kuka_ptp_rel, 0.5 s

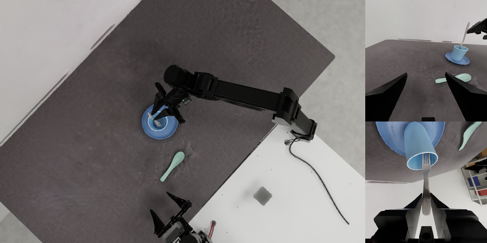R joints 25 129 111 -24 -49 161, 465 59 170, 12 89 -45, -94 25 25, 18. L joints -9 0 0 -16 -5 -5, 231 283 96, 96 -5 -27, -3 -100 6, 88. Camera 340 51 1092, 4 -5 -100, -73 -68 0

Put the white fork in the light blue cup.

R: PTP_REL {A1 -0.01, A2 1.70, A3 -5.99, A4 7.89, A5 0.15, A6 -0.28}
R: GRIP(37.4)
